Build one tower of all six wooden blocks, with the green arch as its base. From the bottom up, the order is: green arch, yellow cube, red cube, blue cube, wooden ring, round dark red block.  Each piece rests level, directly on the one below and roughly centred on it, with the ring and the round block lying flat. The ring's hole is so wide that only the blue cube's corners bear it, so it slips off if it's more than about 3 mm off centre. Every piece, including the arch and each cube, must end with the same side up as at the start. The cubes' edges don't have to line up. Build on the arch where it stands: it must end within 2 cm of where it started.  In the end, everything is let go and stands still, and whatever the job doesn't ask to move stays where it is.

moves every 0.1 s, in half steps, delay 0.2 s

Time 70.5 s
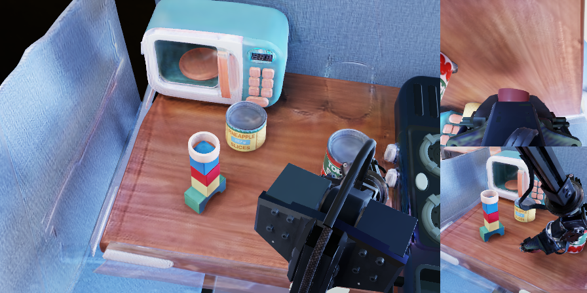C553 R527671354451579537561501580040

R498530493502502507490
R501522496500502500490
R501512498
R496502499
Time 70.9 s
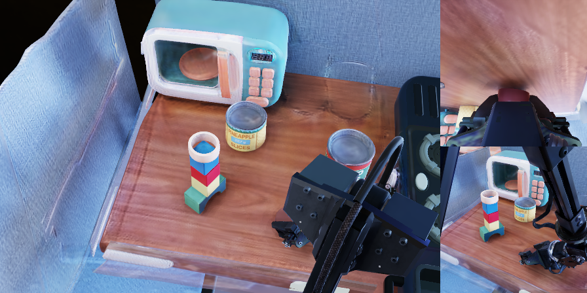C553 R527678352443571541559502580040

R496502499
R497504497
R497504497
R496502499
R496502499
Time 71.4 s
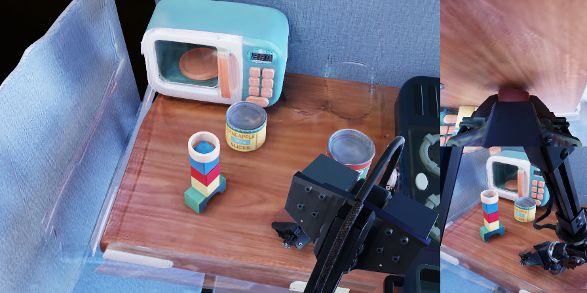C553 R527678352443571541559501581040

R497502497
hold
hold
R498500499499500502517
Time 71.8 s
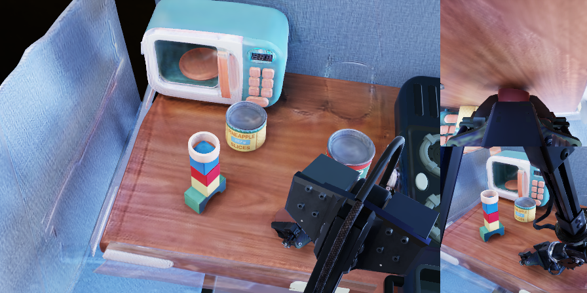C553 R527678353442570542560501580040

R501502498497500501517
R499502497498500499514
R501496503
R501496503
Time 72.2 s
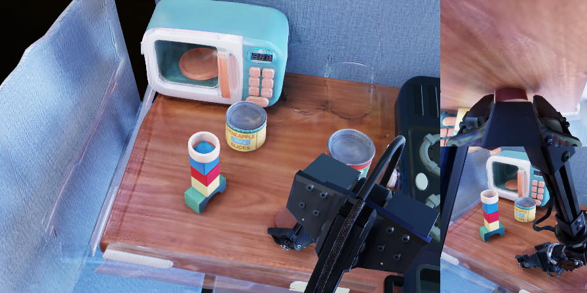C553 R527679352442570541560503580054

R501496503
hold
R499478502502498501500
R497460501
R499456508506486496500
R503452516513472485500
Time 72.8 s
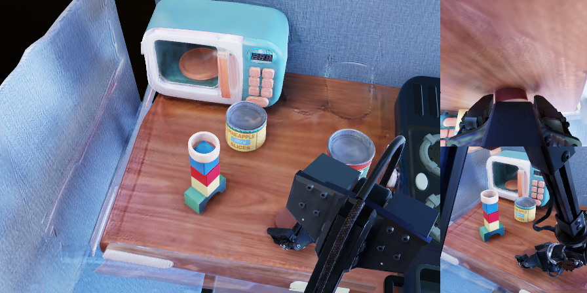C553 R527678352442571541561504579055

R503464511514450475500
R500472506517430468500
R499480504518424466500
R497480503515424467500
